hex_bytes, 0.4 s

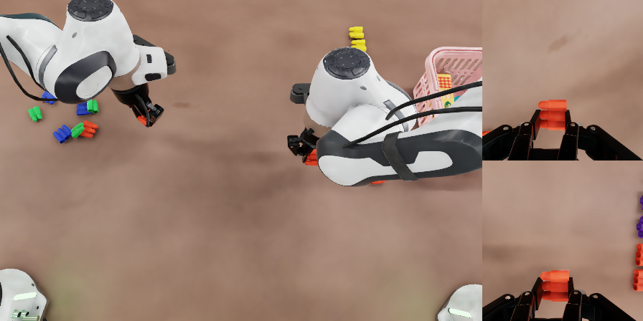R 173 817 344, 2 100 -3, 100 -2 2, 36. L -234 800 443, 2 100 -1, 82 -2 -58, 36. Camera 892, 0 93 38, 100 0 0

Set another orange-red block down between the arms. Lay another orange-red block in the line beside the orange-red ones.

6F3A5E83080080180CFFD90FA8982D7F780457DFF2
